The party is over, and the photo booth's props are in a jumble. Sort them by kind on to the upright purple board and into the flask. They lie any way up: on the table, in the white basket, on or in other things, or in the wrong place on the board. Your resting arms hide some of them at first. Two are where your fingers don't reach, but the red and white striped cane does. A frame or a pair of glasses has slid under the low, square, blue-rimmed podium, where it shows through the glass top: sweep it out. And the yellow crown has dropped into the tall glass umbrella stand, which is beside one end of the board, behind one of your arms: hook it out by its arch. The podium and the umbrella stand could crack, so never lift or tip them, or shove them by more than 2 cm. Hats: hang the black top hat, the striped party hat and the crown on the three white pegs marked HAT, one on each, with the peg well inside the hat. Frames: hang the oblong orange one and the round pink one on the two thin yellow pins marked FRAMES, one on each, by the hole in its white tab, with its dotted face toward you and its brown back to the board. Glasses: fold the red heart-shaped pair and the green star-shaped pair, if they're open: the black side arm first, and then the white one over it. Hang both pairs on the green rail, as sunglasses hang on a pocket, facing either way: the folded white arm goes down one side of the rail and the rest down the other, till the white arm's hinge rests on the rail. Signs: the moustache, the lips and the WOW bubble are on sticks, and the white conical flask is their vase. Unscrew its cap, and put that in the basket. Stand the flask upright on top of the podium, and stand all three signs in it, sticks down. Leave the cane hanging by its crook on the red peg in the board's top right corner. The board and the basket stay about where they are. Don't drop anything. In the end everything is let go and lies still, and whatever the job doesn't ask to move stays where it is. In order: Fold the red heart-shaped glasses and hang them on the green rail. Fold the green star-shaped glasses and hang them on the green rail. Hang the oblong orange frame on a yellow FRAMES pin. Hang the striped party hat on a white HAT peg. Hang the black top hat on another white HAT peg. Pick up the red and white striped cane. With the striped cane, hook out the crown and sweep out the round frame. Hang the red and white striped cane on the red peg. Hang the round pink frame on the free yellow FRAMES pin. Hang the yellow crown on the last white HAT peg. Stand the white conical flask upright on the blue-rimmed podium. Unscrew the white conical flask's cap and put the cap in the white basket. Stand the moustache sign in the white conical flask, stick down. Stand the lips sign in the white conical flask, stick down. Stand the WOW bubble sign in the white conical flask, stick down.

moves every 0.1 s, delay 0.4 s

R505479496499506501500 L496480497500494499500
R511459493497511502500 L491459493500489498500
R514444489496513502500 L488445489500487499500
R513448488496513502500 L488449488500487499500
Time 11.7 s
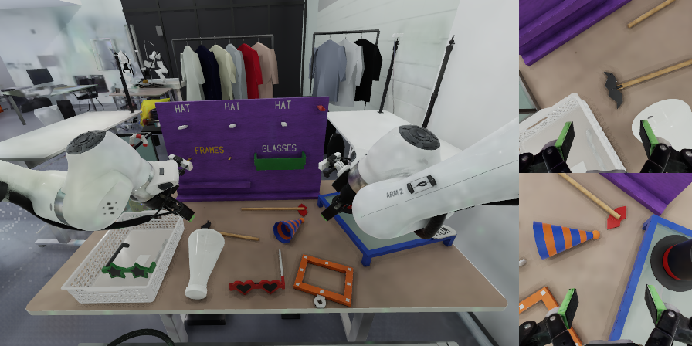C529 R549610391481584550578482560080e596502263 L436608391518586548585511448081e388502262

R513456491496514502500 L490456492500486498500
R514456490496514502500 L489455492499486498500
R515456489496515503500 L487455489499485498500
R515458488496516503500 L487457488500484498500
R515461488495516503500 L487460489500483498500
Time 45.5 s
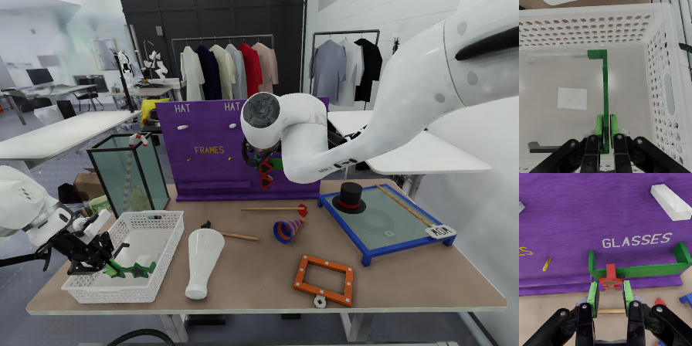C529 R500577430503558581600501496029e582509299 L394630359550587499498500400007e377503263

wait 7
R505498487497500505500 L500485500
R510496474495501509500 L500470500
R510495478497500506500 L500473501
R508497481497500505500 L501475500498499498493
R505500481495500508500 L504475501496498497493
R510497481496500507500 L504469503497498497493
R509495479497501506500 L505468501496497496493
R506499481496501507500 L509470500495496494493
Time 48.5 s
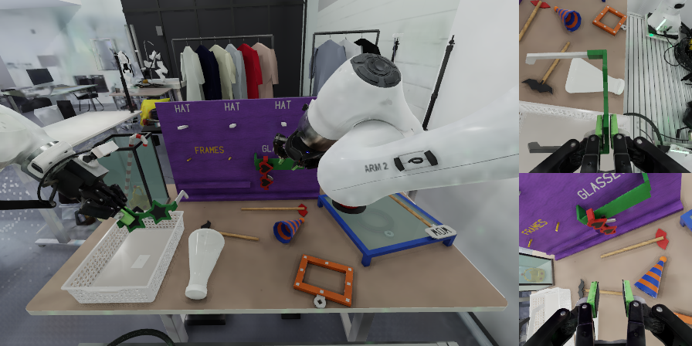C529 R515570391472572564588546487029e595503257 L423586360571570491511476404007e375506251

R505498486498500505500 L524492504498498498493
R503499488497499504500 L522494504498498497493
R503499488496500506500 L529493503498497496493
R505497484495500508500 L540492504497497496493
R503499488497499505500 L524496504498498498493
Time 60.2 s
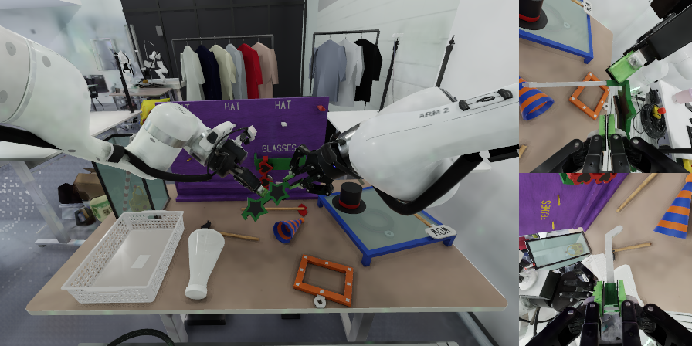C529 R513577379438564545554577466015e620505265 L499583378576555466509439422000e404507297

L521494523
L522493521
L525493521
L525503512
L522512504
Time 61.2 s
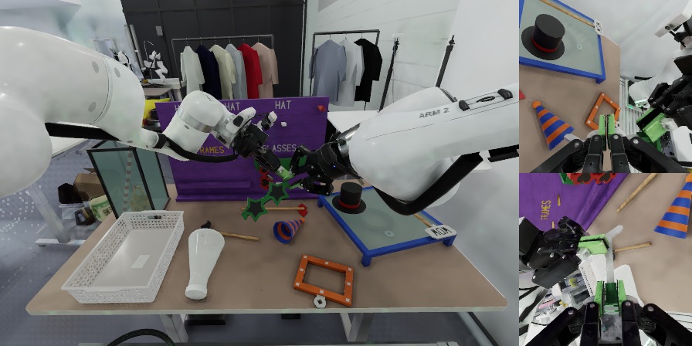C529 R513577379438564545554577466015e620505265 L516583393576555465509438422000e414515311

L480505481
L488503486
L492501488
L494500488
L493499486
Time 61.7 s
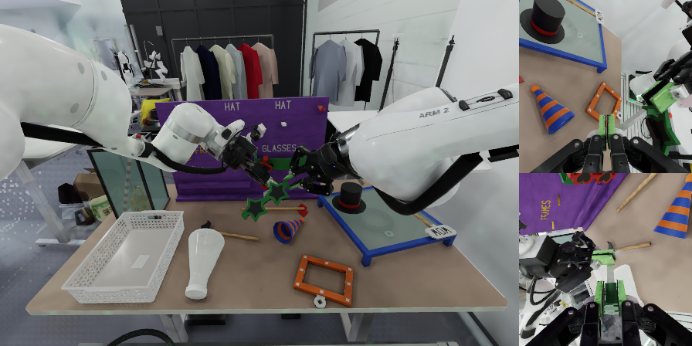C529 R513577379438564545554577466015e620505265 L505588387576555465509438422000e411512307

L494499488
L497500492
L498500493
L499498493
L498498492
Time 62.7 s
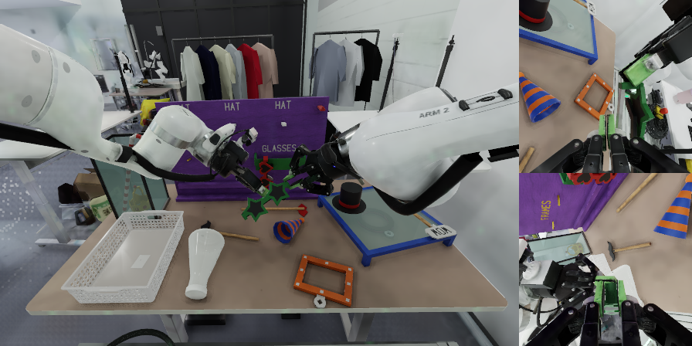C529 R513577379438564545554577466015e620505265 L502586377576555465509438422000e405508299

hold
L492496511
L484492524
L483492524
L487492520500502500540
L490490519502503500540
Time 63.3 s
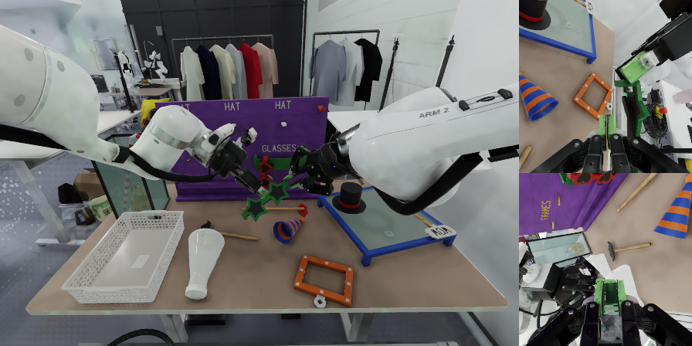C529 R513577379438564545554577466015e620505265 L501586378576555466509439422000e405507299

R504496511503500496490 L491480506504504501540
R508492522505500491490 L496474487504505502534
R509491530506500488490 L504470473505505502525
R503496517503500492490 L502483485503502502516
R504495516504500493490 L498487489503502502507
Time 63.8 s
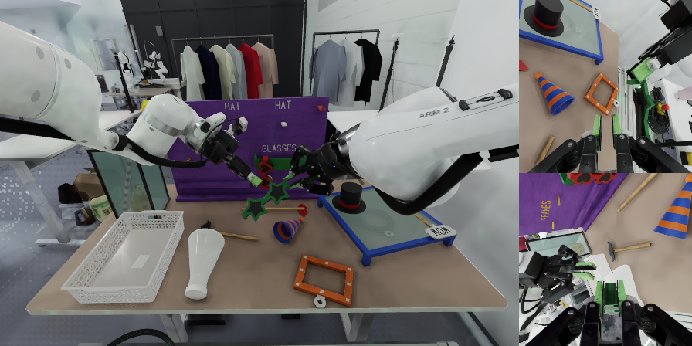C529 R514576380438564546556577468015e618505265 L493580388575556465507441420021e405508302

R507494520506500491490 L501482484504503501500
R510491530506501489490 L502469476506504502500
R504496518503500493490 L499481484503502501500
R505494518504500493490 L500488486503503502500
R508492523506499490490 L504486482504505502500
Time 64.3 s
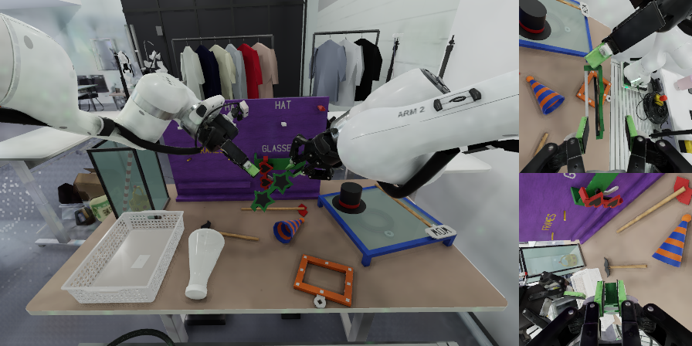C529 R518572391449568554568569476015e610503265 L495568379571561464503447415046e401506295

R509491529507501488490 L505476477506505502500
R507492530506501488490 L504482475506504502500
R509490531507500487490 L505494474505504502500
R509491527506500489490 L509498477505504502500
R508492528506500489490 L510502477505504502500
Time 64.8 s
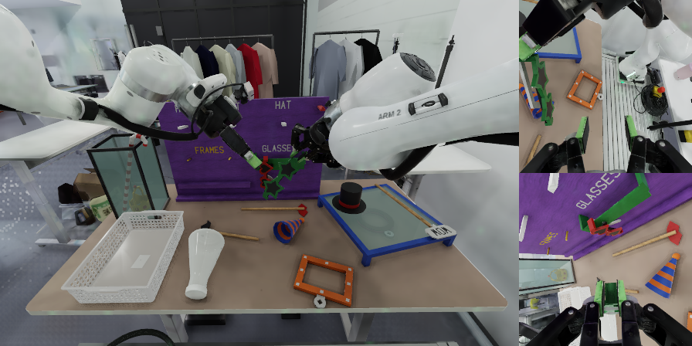C529 R521568404461570560579559483015e602502267 L496556368566566465498455411046e397503287

R508491529507500488490 L511510475506504502500
R509491528507501490490 L512512476505504502500
R507492526506501490490 L512514478505503502500
R506493524506500490490 L511518480505503502500
R509490529507500489490 L515522475505504501500
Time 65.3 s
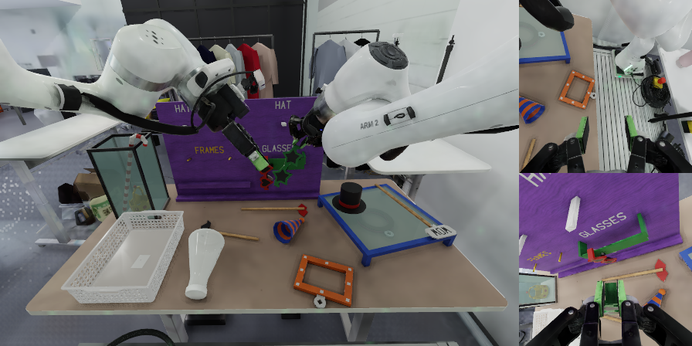C529 R526563418475568569590542491015e594502274 L501556355560572466492463407046e394502279

R505495519504500493490 L509513484503502501500
R504495518504501493490 L507513488503502501500
R507492522505500490490 L510518484505504502500
R510490530507501489490 L516524476506505502500
R504496519504500494490 L514526482506504501500
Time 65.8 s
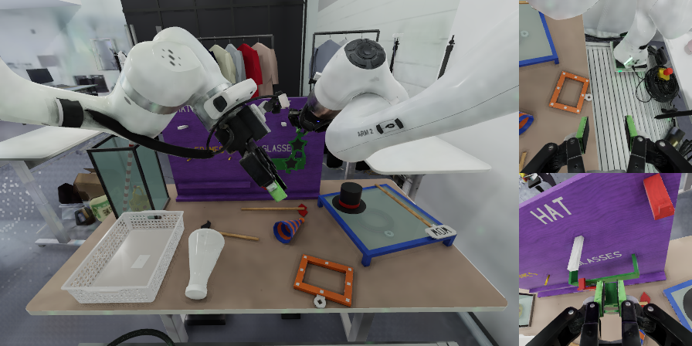C529 R529559431486563577596528495015e591503282 L508564344556576468487470405046e393502275

R500499505 L510528489506504502500
R500499498 L508527492505504502500
L510528497505504502500
L507531504505505501500
L506531505505504501500
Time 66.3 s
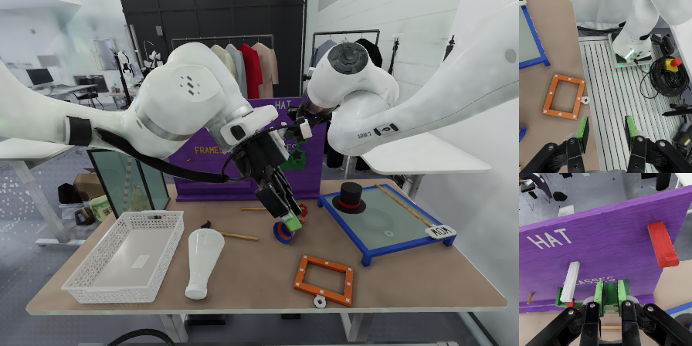C529 R531556439493558581599516497015e589504288 L514575335551581472481479404046e394502274

L505530507505503501500
L503529510505504502500
L502534513505504502500
L503521509503502501500
L503519508503503501500
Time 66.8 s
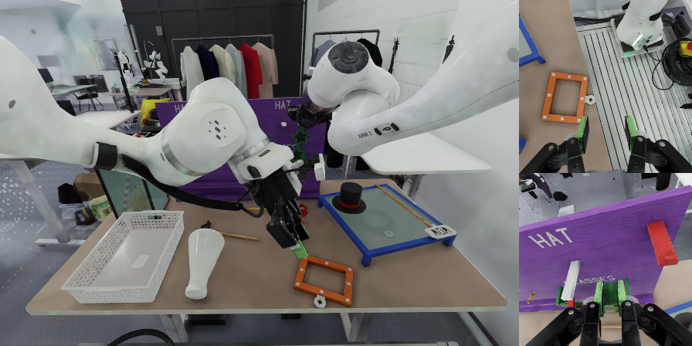C529 R532556439493558581599516497015e589504287 L518590336547585476474487404046e399502278

L502523510504504501500
L503534514505504502500
L503525510503502501500
L502514506502502501500
L501512506502502501500
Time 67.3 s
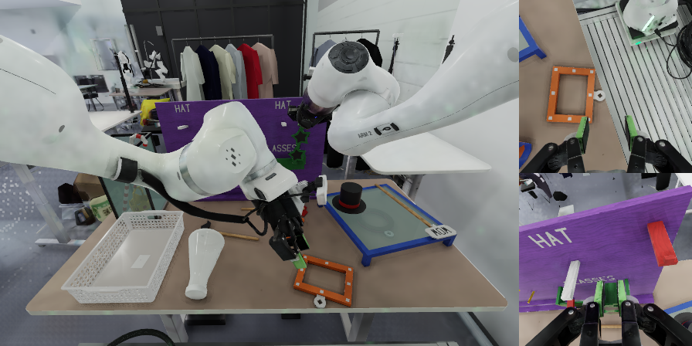C529 R532556439493558581599516497015e589504287 L518603341543588479468493405046e405504283

L501517508503502501500
L502515507
L502509504501501500500
L501507503501501500500
L501507504501501500500
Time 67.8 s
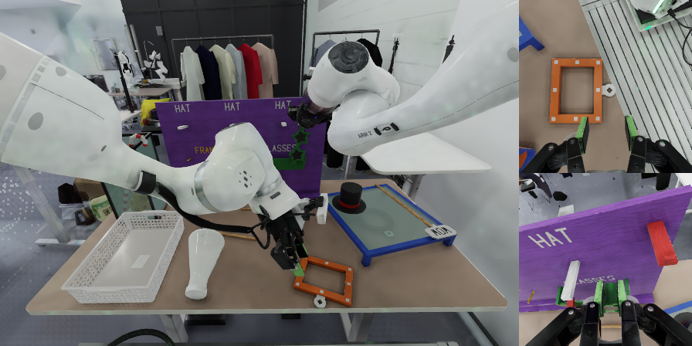C529 R532556439493558581599516497015e589504287 L519615345540590482465497407046e410505288

L501508503501501501500
L501508503501501501500
L501507504
L501504502
hold
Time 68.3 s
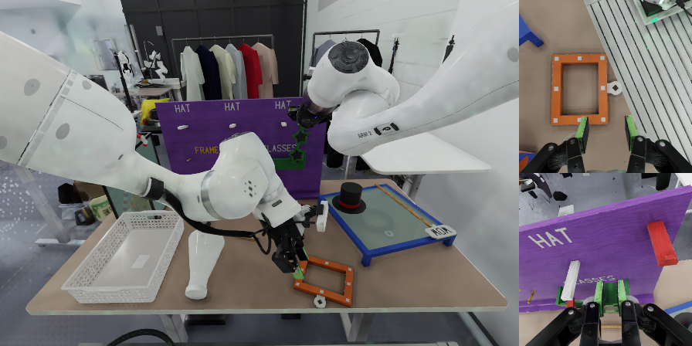C529 R532556439493558581599516497015e589504287 L519618346539590483463499407046e413507290

hold
hold
hold
R499501506
R499502512
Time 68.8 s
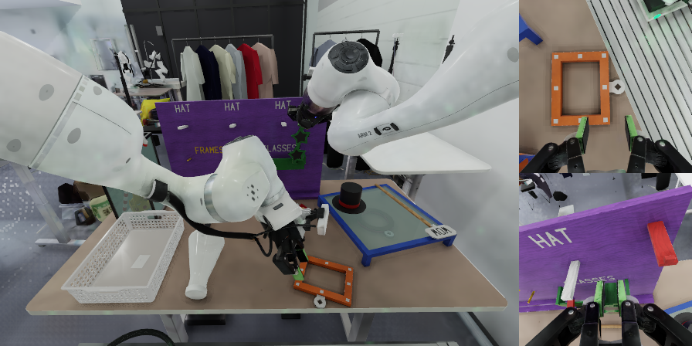C529 R532556439493558581599516497015e589504288 L520620347539591484463499407046e414507291

R498507510
R498511503
R497513498
R498514499
R497520501
R496525501
R496527501500501500490
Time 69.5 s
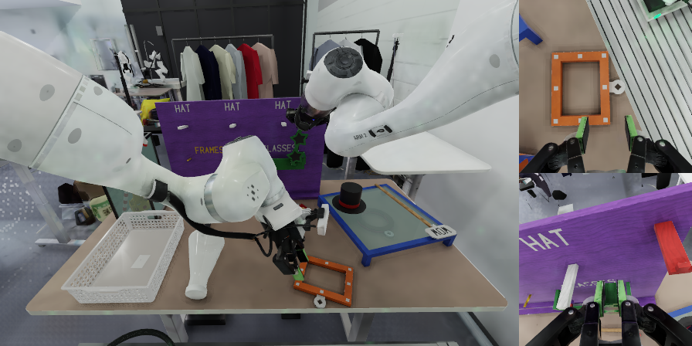C529 R531560442494559581599515497015e588505292 L520620347539591483463499407046e414507291

R495526501500501499490
R495523501501500495490
R495521501501500492490
R496514501501500494490
R496510500500500495490
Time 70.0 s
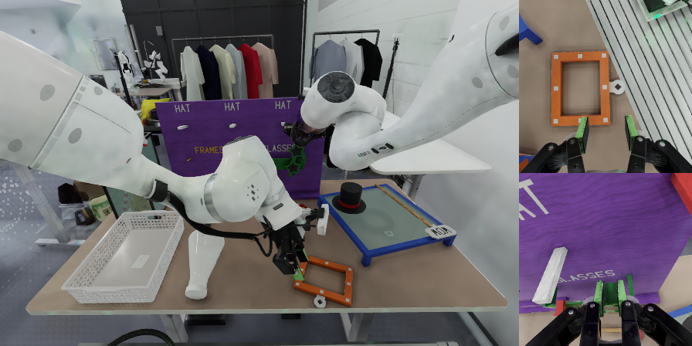C529 R529573442494559580599515496015e587507296 L520620347539591483463499407046e414507291

R499509500500500496490
R498510500500501496490
R497508501501500497490
R498505501
R500505500501500499490
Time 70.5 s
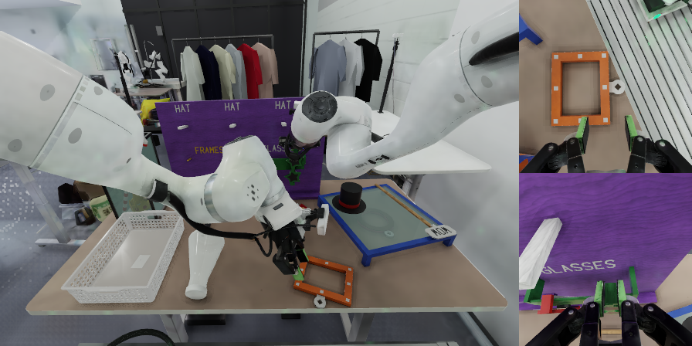C529 R527581443501560580600504496015e585508300 L520620347539591483463499407046e414507291

R500506500
R500507500
R500505500
hold
hold
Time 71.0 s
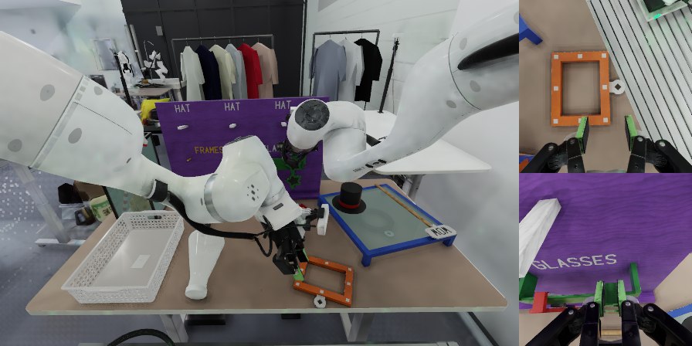C529 R526585443503559581600501496015e584509301 L520620347539591483463499407046e414507291

hold
hold
R500500499500500500515
R500500499500500500515
R500500499500500500515
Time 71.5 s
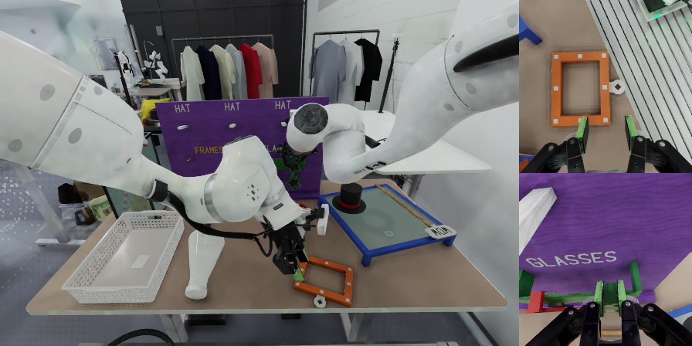C529 R526586443503559581600500496015e584509302 L520620347539591483463499407046e414507291

R500500499500500500507
R500501500
hold
hold
hold
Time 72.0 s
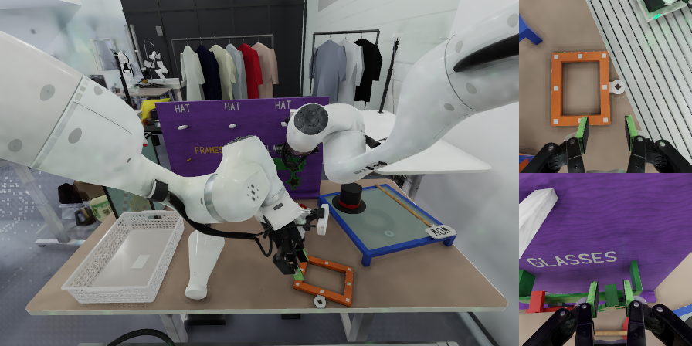C529 R526586443503559581600500496030e584509302 L520620347539591483463499407046e414507291

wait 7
R500493491 L504515499501501500500
R500487482 L509528498
R500486479 L510531498
R501488480 L508518499
R500491483 L503506500
R500490483 L502505499
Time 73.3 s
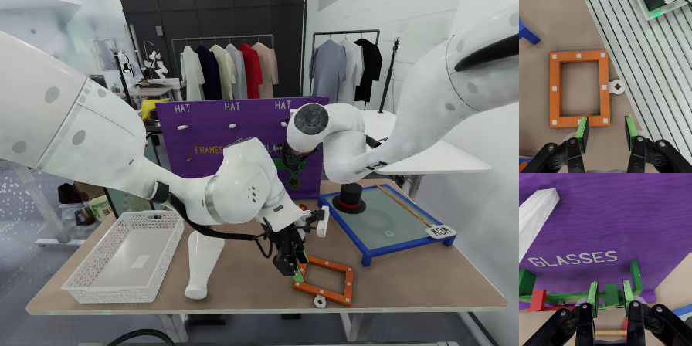C529 R526583440502558581600501497029e584508299 L521626347538591483462499408046e415508292

R500491485 L502508499
R500494489 L503506499
R501496491 L502504499
R501498493 L502502499
R501499496 L502504500
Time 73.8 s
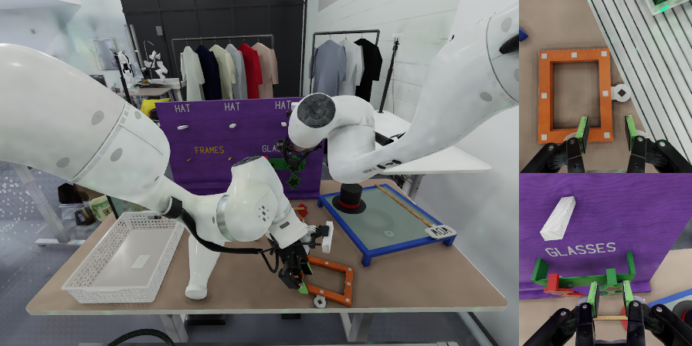C529 R526577432502558581600501496029e586505291 L523632346538591483462499408046e420511296

L503506499
L503507499
L503507499
L502504500
L501502500
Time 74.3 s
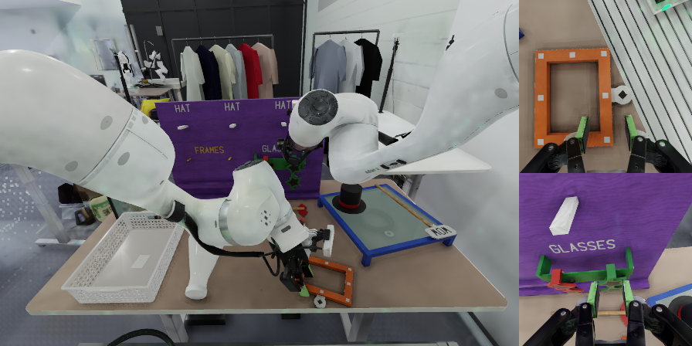C529 R526576430502558581600501496029e587504288 L524634346538591483462499408046e421512297

hold
hold
hold
L501499500500499500460
L500499499500499500460
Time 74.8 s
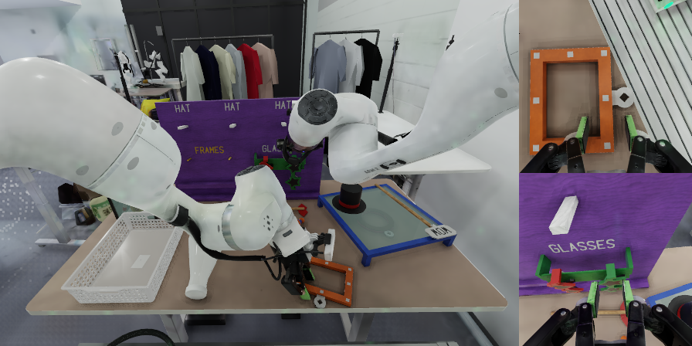C529 R526576430503559581600501496029e587504288 L524637346538591483462499408046e422513298

L500500500500500500460
L500500500500500500467
L500500500500500500476
L500500500500500500483
L500500500500500500483
L500500500500500500483
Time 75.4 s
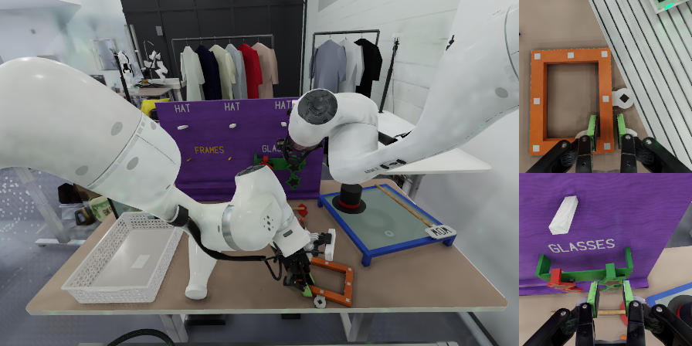C529 R526576430503559581600500496029e587504288 L525636346539591484462500407017e422512297

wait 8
R501498499497495499530 L500485500
R502497497495489499530 L500470500
R503496498496492501528 L499473499
R504498498496492501519 L495480502502502502490
R500498497494489499510 L494485505505505503490
R503494497493486500500 L490481508510509504490
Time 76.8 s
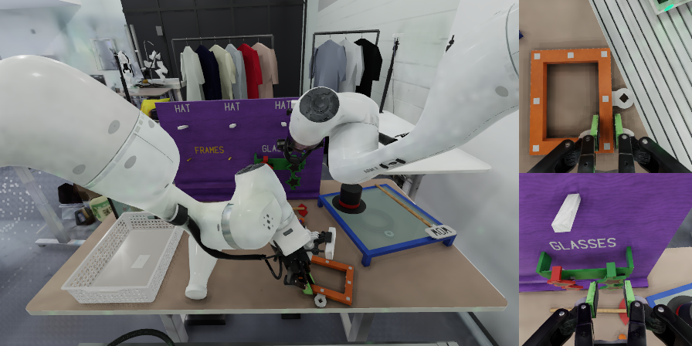C529 R526575429498562579600499504041e588504287 L525631346539591484462500407017e421511296

R504494496493487500500 L486484509512511505490
R501496495493487501500 L483493511513512506490
R501496496493486500500 L485493512513512506490
R503495497494486500500 L485490512514512506490
R502494497494487501500 L484490511514512506490
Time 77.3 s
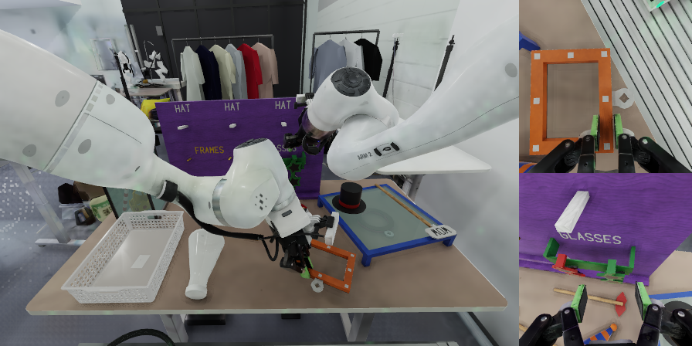C529 R528573428484569571597500523060e590503285 L521621348533594491451509413017e415508291

R502495497493487500500 L484491511514512506490
R503495497493486500500 L484491512514512506490
R504494497494487500500 L484491512514512506490
R505495497495487501500 L484491512514513506490
R507498494495487500500 L484491512514513506490
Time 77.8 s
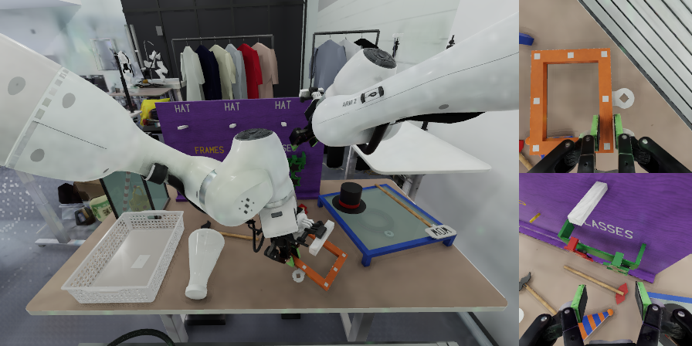C529 R529572426469576557589503545060e591503283 L513617354522597508431522431017e411506287

R508498493496486501500 L484490513513512506490
R513500491497486501500 L484490515513512507490
R516501488498486502500 L485491518512512508490
R520502485499487502500 L485492521511511509490
R521503483500487502500 L484492524511511511490
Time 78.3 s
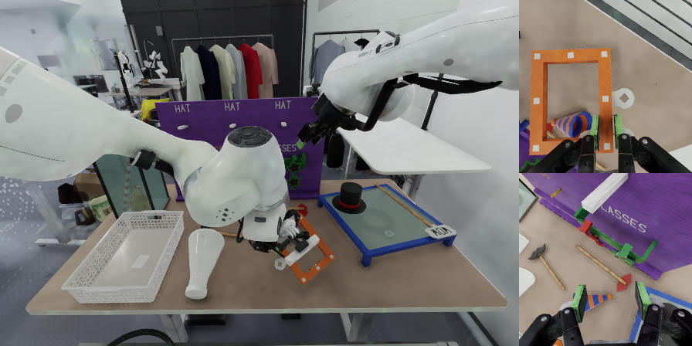C529 R533570422457581540575508565060e593503283 L505612360516595528415527456017e406504284

R523505481500486502500 L483490528510510513490
R524505481500486503500 L484490529510510514490
R525505481501486503500 L485490530509510514490
R525506480501486503500 L486492531509509514490
R525506479501487503500 L485491531509509514490
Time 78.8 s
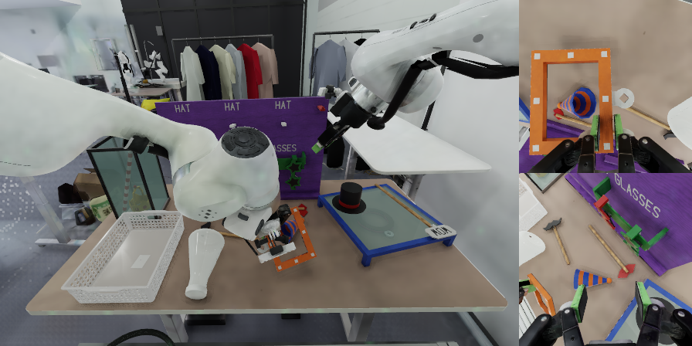C529 R542571414446580526556511582060e597502280 L497608371506590544403516480017e404503283

R526505480501487503500 L486491531509510514490
R525505481501486502500 L485491530509510514490
R523506482501486502500 L485491531509510514490
R522506484501487502500 L485490532510510514490
R522507485502487501500 L485491531509510514490
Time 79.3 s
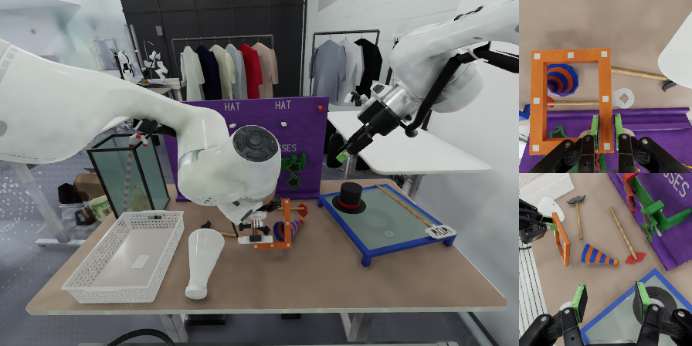C529 R556574404437576512533512594060e601502278 L489603386493581558400492500017e405504285

R519507487503486501500 L486491531509509514490
R517507488503487500500 L487491530509509514490
R514507491504487499500 L489493528508508515490
R511507494505487499500 L490494527507507516490
R508507496505488499500 L494495526506505517490
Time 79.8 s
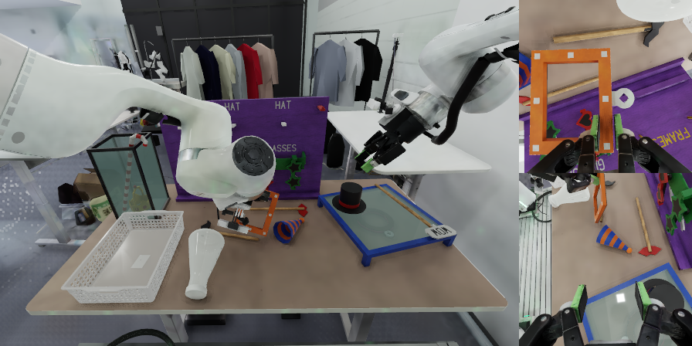C529 R566576394432574498507509599060e603502278 L481599402486568571407465514017e407505289

R508509497506488499500 L496496525506504517490
R507508497507488498500 L498498522505503518490
R506507497506488498500 L499498521505503519490
R506507498506488498500 L499498521505503519490
R506508498507488498500 L499498522505503518490
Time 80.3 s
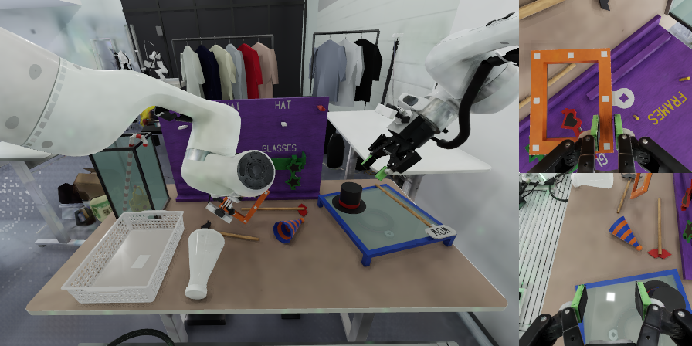C529 R570580391434574490483498599060e602503281 L476596415477554581424438520017e411507294

R506508498507488499500 L498497522505502518490
R506508497507488499500 L499497522505502519490
R506508497506488498500 L500498521505503519490
R506508498507489498500 L499498522505503519490
R504505499504494499500 L499497514503501511490
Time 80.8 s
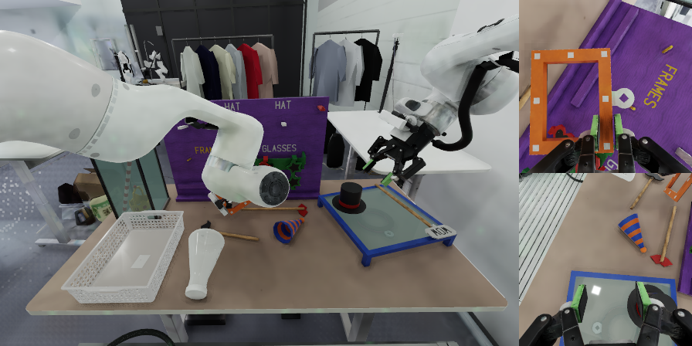C529 R572583389437577486461486591060e602503282 L474596425466538586451415518017e418512301

R505505499503495499500 L500497512503501509490
R504505499504492498500 L500496511503502511490
R504505499504492498500 L498498513503502512490
R503504500502496499500 L501500508502501507490
R504504500502497499500 L501496507502500505490
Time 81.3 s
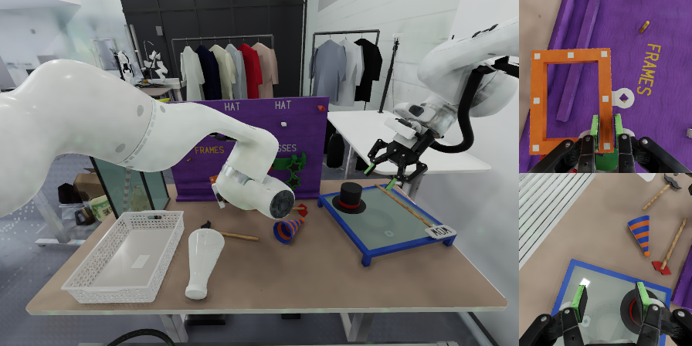C529 R574586388440579483447477581060e602503283 L474596433461523589476404514017e424518307

R504504500502497499500 L500495507502501506490
R503504500502496498500 L499498509502501507490
R503504499503496499500 L499499509502501507490
R503504500503496499500 L501497508503501507490
R503503500502497499500 L501497506502501506490
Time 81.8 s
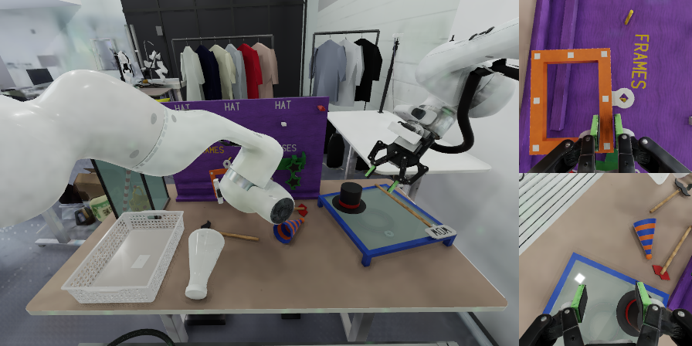C529 R575587387443580482439473574060e602503283 L474595438460514591491401512017e427520309

R503502500 L500498503501500503490
R502501500 L500497502
R502501501 L500497501
R502501501
R502501501
